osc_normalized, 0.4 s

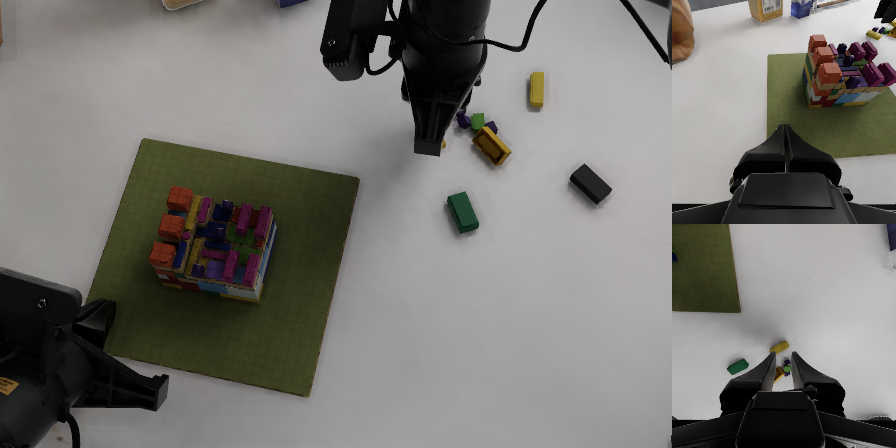R 366 -175 40, -2 -4 -100, 89 -45 0, 19. L 272 132 13, 62 -39 -68, -54 -84 0, 0. Camera 8 -3 688, 39 -9 -92, -27 -96 -2

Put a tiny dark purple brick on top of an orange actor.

[0.033, -0.044, 0.018, -0.015, 0.009, -0.412, 0.61, 0.000, 0.000, 0.000, 0.000, 0.000, 0.000, 1.00]
